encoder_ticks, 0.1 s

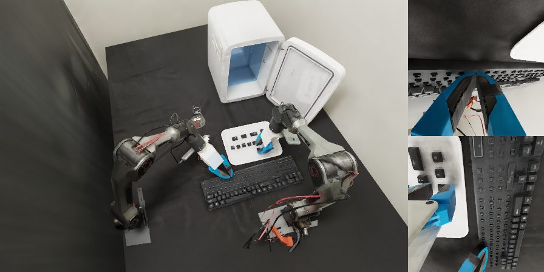R joints -5 94 -64 0 64 -130, 301 -231 28, -1 0 -100, -99 -17 1, 27. L joints 35 114 -70 -51 61 93, 173 -75 31, -39 -55 -73, 64 -74 22, 0. Camera -135 26 955, 48 0 -88, -2 -100 -2
1996,3116,1315,2052,2774,573,27,2448,3341,1253,1466,2747,3101,0

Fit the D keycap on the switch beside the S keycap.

1998,3116,1323,2048,2771,575,29,2439,3364,1259,1477,2722,3099,0
